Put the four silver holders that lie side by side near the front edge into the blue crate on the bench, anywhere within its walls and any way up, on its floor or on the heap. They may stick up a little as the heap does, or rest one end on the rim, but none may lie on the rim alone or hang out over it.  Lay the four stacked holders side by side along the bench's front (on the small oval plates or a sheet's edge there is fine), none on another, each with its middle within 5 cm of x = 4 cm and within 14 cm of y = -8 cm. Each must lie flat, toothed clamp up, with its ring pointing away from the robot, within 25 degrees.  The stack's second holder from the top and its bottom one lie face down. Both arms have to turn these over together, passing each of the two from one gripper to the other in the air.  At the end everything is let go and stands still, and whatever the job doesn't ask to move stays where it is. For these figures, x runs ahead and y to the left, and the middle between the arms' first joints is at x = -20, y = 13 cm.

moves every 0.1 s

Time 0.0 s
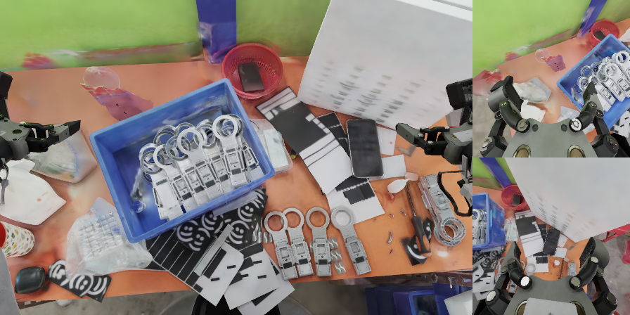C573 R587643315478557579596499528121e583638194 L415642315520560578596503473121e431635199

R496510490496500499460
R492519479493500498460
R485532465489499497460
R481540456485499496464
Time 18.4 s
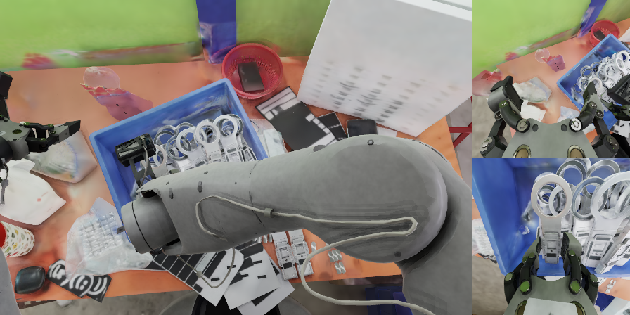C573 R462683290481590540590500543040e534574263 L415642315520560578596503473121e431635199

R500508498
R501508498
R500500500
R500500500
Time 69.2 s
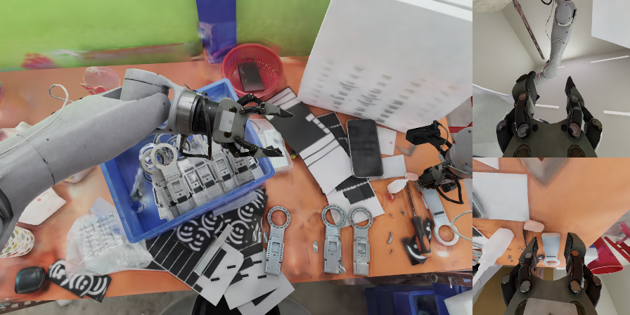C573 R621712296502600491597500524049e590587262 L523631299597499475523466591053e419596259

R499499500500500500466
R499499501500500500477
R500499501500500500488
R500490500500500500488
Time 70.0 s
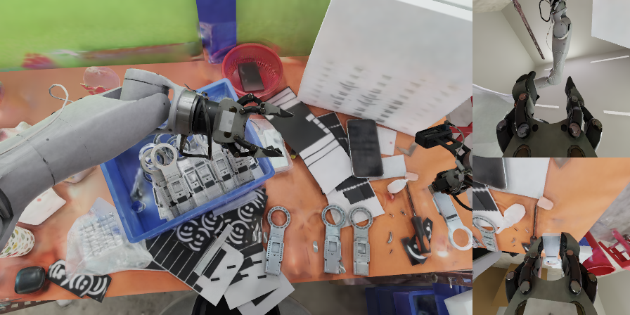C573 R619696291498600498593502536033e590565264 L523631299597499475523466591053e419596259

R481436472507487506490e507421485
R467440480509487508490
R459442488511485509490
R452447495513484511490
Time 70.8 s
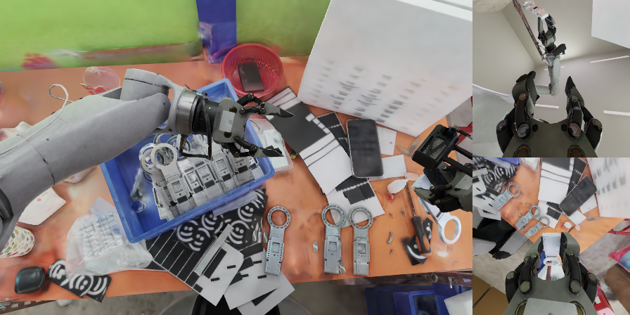C573 R584654285464589528566503575033e593523245 L523631299597499475523466591053e419596259

R449450505522484516490
R450450504522485516490
R450450505521485516490
R450450504519485516490e520495474
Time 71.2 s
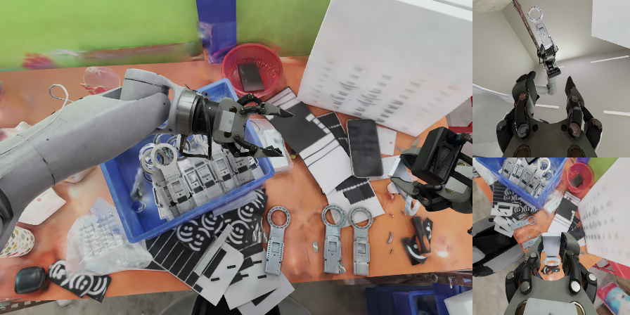C573 R564634286439568541548491587033e598518234 L523631299597499475523466591053e419596259

R449450504518485516490e519498477
R445455507518485516490
R442461507518484515490
R445477509516485513490
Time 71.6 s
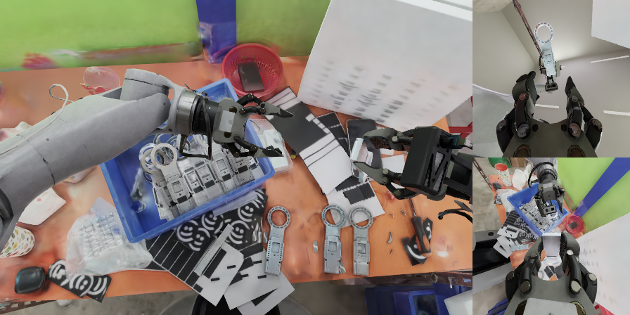C573 R542618289418542539531476592033e604520232 L523631299597499475523466591053e419596259

R450491511514487511490
R463501509509491508490
R474505506505494505490e506524519
R488504504503497502490e506514509
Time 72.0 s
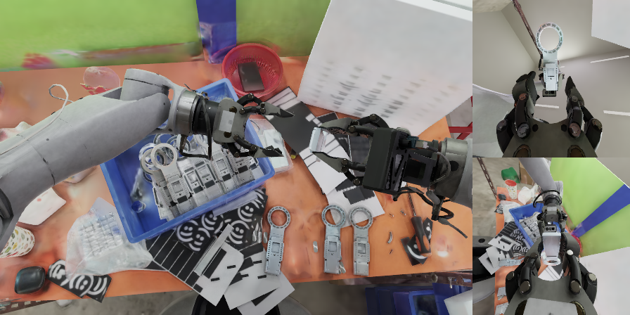C573 R528617292410530533522467592033e606528240 L523631299597499475523466591053e419596259

R497501502
hold
hold
L508499498
L516498495
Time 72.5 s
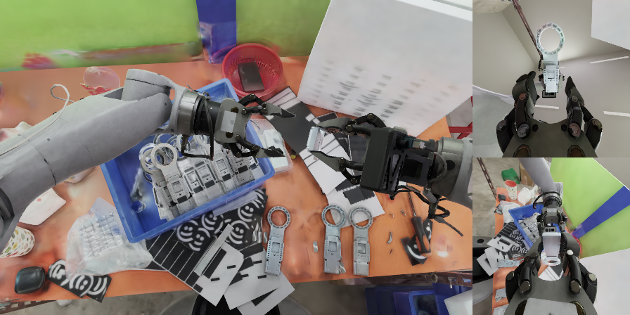C573 R528617293410529533522466591033e607530240 L525631298597499476523466591053e420596259

L523496492499501500500
L525496492
L520497493
L515497495499500499500
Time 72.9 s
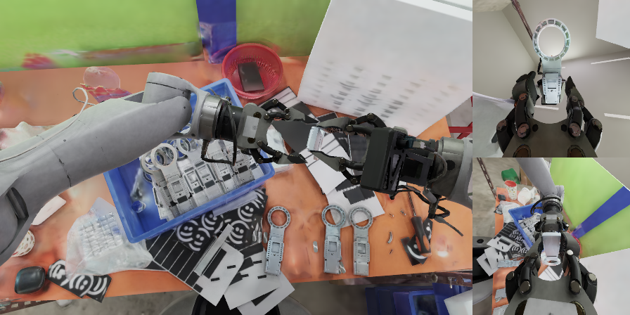C573 R528617293410529533522466591033e607530240 L533630295597500475524468592053e423597259

L507499498
L503499499
hold
hold
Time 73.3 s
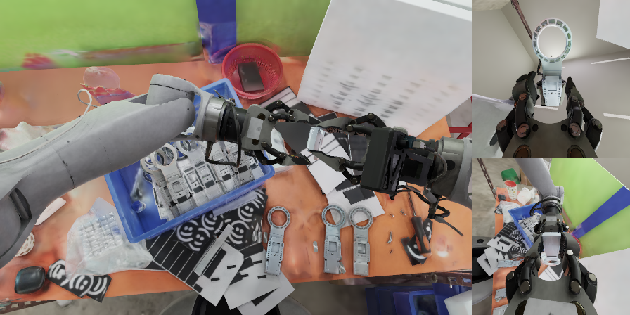C573 R528617293410529533522466591033e607530240 L534630295597499475524468592053e423597259

L501499501500500500466
L501499501500500500467
L501499501500500500477
L500499501500500500481
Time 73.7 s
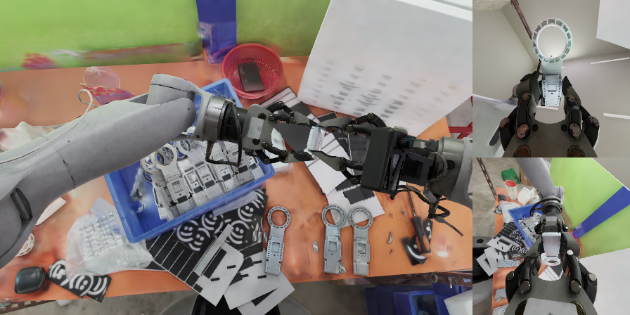C573 R528617293410529533522466591033e607530240 L535630295597499475524468592040e424597259

L500500500500500500481
L500500500500500500481
R500500500499500500524
R500500500499500500524
R513495498500500500519 L489507501501501501490
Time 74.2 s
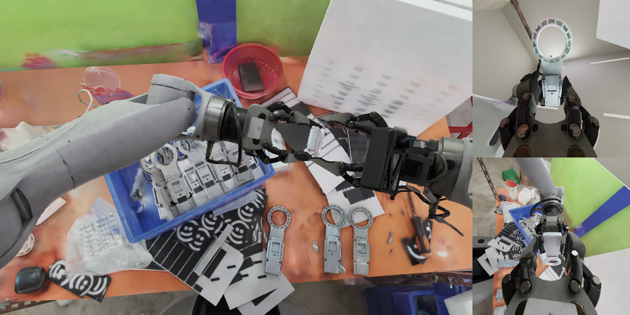C573 R529617292410529532522467592054e607529239 L534630295597499474524468592040e423597259

R527490496 L479513501503501502490
R537483507 L485529491512505511490
R539479518 L497539479520510517490
R531482519e508497486 L507540469524514519490
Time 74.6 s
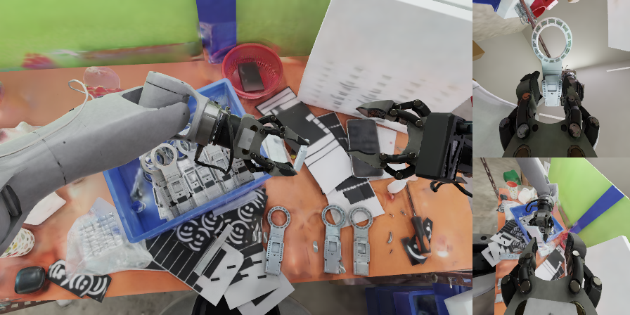C573 R541611295410529532522467592056e610526233 L530642290592521468538455581040e422594260

R522488515e507500490 L510542467524513520490
R511494508 L511541466523513520490e503495503
R504497503 L511542465523512520490e506499502
L513540466523511520490
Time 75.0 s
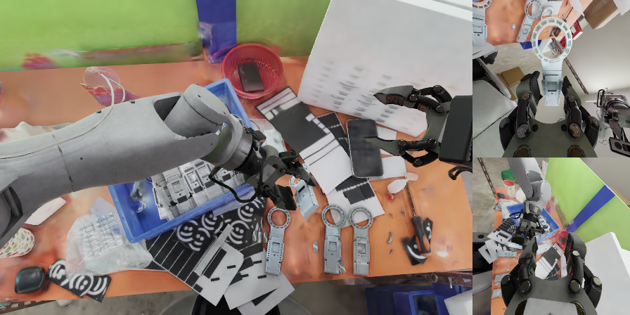C573 R546608298410529533522466591056e611526231 L534661278575558468565447555040e425592262

L512542462522512521490
L512542465522512522490
L511542466522512522490
L511541469522514520490
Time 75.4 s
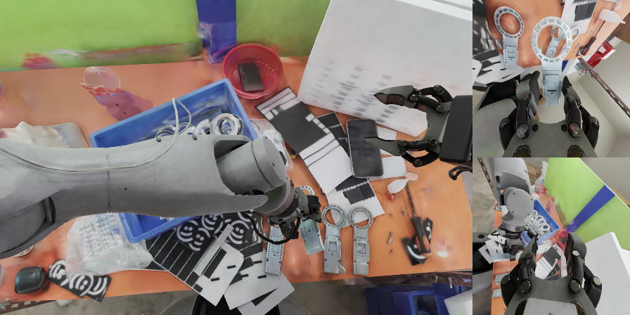C573 R546608298410529533522466591056e611526231 L538678267547587483587458527040e437592264

L510542471521516519490
L507550479521517519490
L505555485522518518490
L501557492523517518490
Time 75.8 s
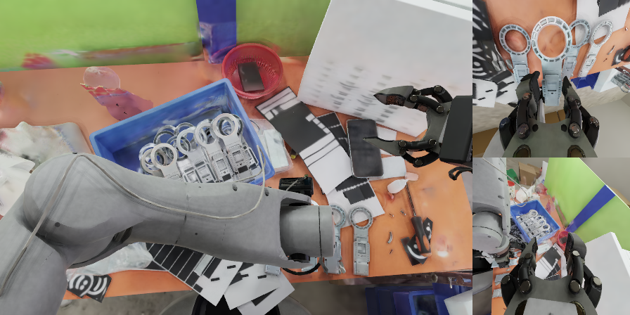C573 R546608297410529533522466591056e611526231 L541698261521598506598479495040e458596261

L499555494523516518490
L499538496513509511490e537512478
L499521496503503504490
L497511502
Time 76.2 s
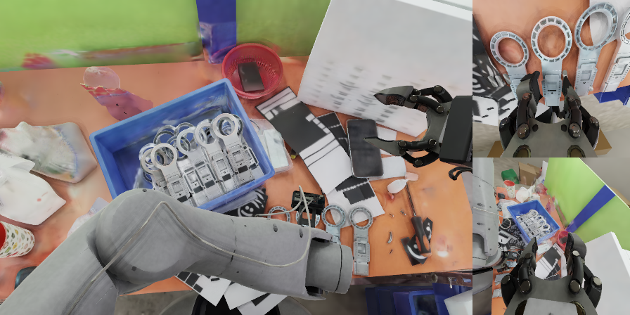C573 R546608297410529533522466591056e611526231 L541710260510598519598493483040e471601254

L498508500
L500504498
L499502498
L499502499
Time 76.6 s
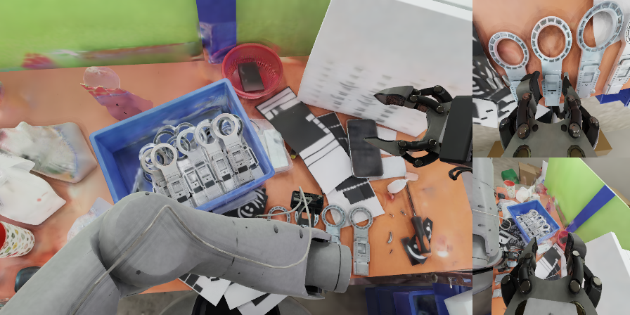C573 R546608297410529533522466591056e611526231 L541712260510598519598494483040e472601253

L499502499
L499502499
hold
L500500499500500500514
L500500499500500500513
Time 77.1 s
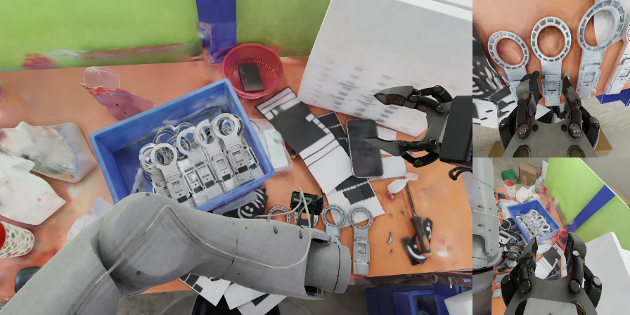C573 R546608297410529533522466591056e611526231 L541712260510598519598494482045e471601253

L499493498500500500511
L498487497
L498472499
L496460501
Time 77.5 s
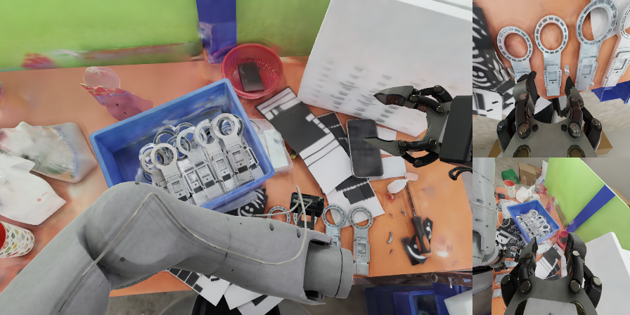C573 R546608297410529533522466591056e611526231 L539705258509598519598494482051e469598256

L498455504
L498456505e492466519
L498466506
L499476506
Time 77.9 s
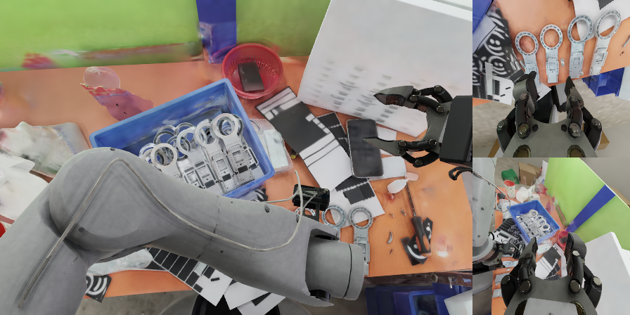C573 R546608297410529533522466591056e611526231 L538690259510598519598493483051e465589262

L498488503
L500495502e502491503
L500499502e502494501
L500499502
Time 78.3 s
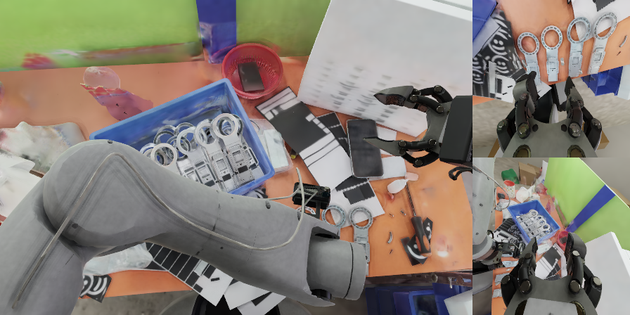C573 R546608297410529533522466591056e611526231 L538689259510598519598493482051e465586263

L500499502
L500499502
hold
hold
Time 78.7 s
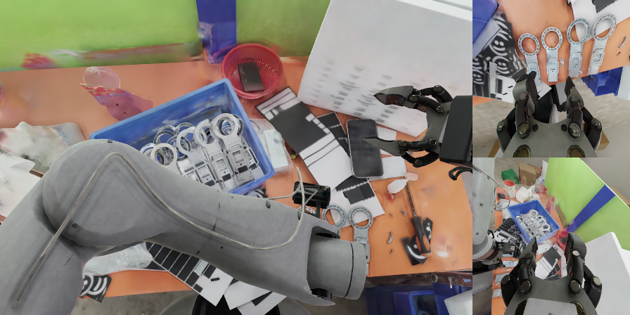C573 R546608297410529533522466591056e611526231 L538688260510598519598493482051e465586263

hold
hold
hold
hold
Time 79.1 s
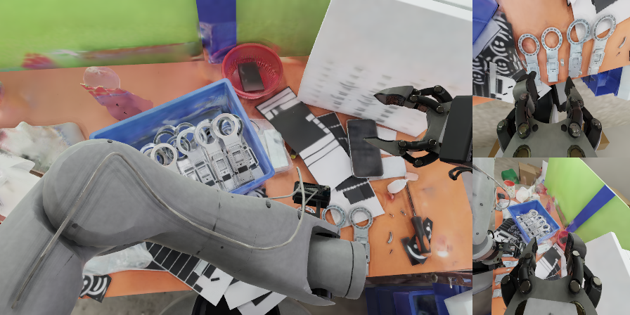C573 R546608297410529533522466591056e611526231 L538688260510598519598493482051e465586263

hold
hold
hold
hold
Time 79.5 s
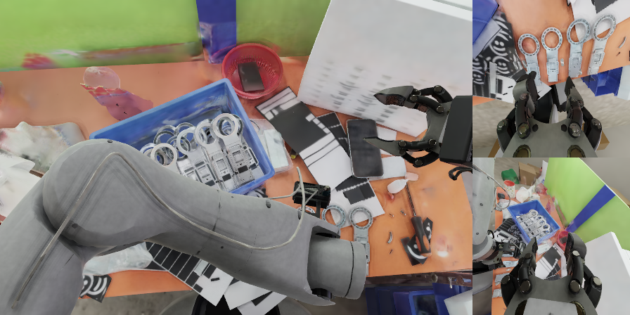C573 R546608297410529533522466591056e611526231 L538688260510598519598493482051e465586263

hold
hold
hold
hold
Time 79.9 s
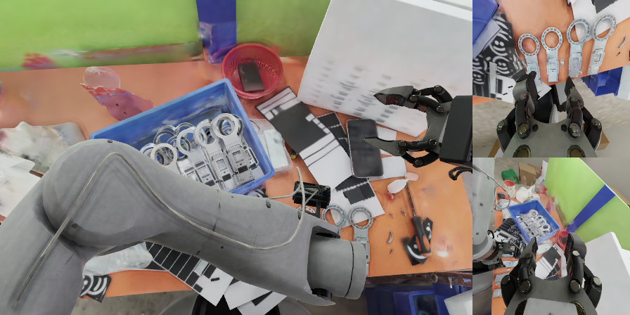C573 R546608297410529533522466591056e611526231 L538688260510598519598493482051e465586263

done
